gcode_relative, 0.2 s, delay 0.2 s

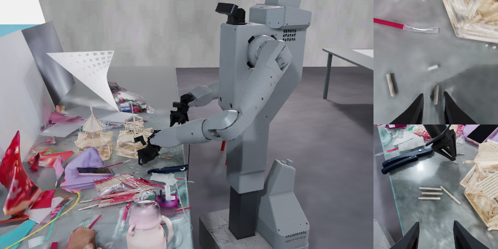R 336 -232 127, 60 65 -47, 74 -67 1, 39. L 571 -65 23, 29 -56 -78, -89 -45 0, 22. Camera 981 1692 881, -33 -88 -34, -94 35 0

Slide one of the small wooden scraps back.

T1 G91 G1 X0.0 Y0.0 Z0.0 A0.0 B0.0 C0.0 S39.6
T2 G91 G1 X0.0 Y-1.1 Z-2.2 A0.0 B0.0 C0.2 S21.3
